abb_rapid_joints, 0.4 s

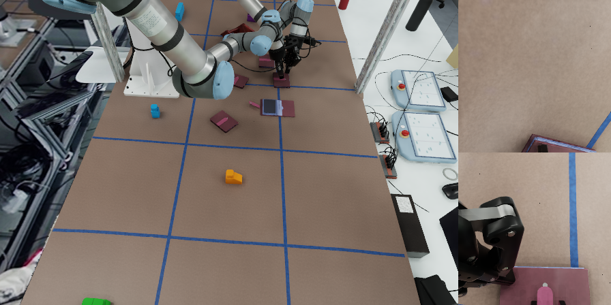R joints 33 -28 56 -72 96 65, 610 26 41, 29 0 -96, 3 -100 0, 25. L joints -47 -153 -28 -149 -140 -99, 646 74 27, -13 -42 -90, 48 -82 31, 0. Camera 407 -1153 1001, -2 59 -81, 100 6 1
T_ROB_R: MoveAbsJ [32.8,-27.8,56.1,-71.7,96.3,65.0], vmax, fine, tool0;
T_ROB_R: g_MoveTo 24.7;
T_ROB_L: MoveAbsJ [-47.2,-153.0,-28.2,-148.9,-140.2,-98.7], vmax, fine, tool0;
T_ROB_L: g_MoveTo 0.3;

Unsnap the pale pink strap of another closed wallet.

T_ROB_R: MoveAbsJ [32.9,-27.2,54.2,-70.3,96.3,65.0], vmax, fine, tool0;
T_ROB_R: g_MoveTo 25.3;
T_ROB_L: MoveAbsJ [-47.0,-153.1,-27.9,-149.0,-140.1,-98.8], vmax, fine, tool0;
T_ROB_L: g_MoveTo 0.2;
